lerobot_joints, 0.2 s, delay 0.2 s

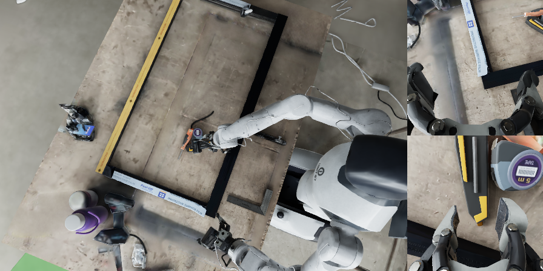R joints 3 -88 -16 -46 5 16 58, 586 -5 56, 31 10 -94, 51 -86 7, 55. L joints 81 -49 -112 -124 36 -3 -74, 463 363 259, 80 -18 -57, -23 -97 -2, 120. Camera 541 211 1451, 6 -17 -98, -94 -35 0
{"right_j1.pos": 2.8, "right_j2.pos": -88.5, "right_j3.pos": -15.7, "right_j4.pos": -46.1, "right_j5.pos": 5.4, "right_j6.pos": 16.1, "right_j7.pos": 58.2, "right_grip.pos": 46, "left_j1.pos": 80.7, "left_j2.pos": -49.1, "left_j3.pos": -111.8, "left_j4.pos": -124.1, "left_j5.pos": 36.0, "left_j6.pos": -3.1, "left_j7.pos": -73.8, "left_grip.pos": 100}

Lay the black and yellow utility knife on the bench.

{"right_j1.pos": -0.8, "right_j2.pos": -90.7, "right_j3.pos": -17.1, "right_j4.pos": -41.5, "right_j5.pos": 4.3, "right_j6.pos": 14.6, "right_j7.pos": 56.0, "right_grip.pos": 45, "left_j1.pos": 80.7, "left_j2.pos": -49.1, "left_j3.pos": -111.8, "left_j4.pos": -124.1, "left_j5.pos": 36.0, "left_j6.pos": -3.1, "left_j7.pos": -73.8, "left_grip.pos": 100}
